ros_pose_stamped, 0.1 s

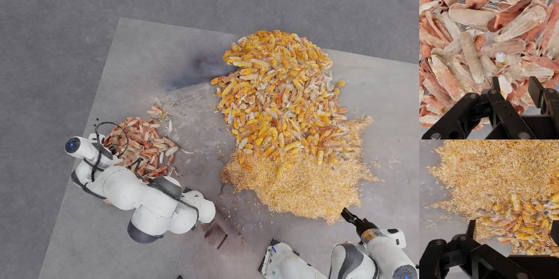R 348 -352 383, 45 0 -89, -1 100 0, 88. L -3 818 208, -1 0 -100, -91 41 1, 40. Camera 136 268 1374, 19 11 -98, 50 -87 0
right_pose: {position: {x: 0.3478, y: -0.3523, z: 0.3831}, orientation: {x: -0.003, y: 0.973, z: 0.001, w: 0.230}}
right_gripper: {position: 0.0879}
left_pose: {position: {x: -0.0030, y: 0.8183, z: 0.2079}, orientation: {x: 0.545, y: -0.838, z: -0.002, w: 0.006}}
left_gripper: {position: 0.0398}

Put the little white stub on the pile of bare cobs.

right_gripper: {position: 0.0880}
left_pose: {position: {x: -0.0025, y: 0.8169, z: 0.2090}, orientation: {x: 0.544, y: -0.839, z: 0.002, w: 0.000}}
left_gripper: {position: 0.0394}
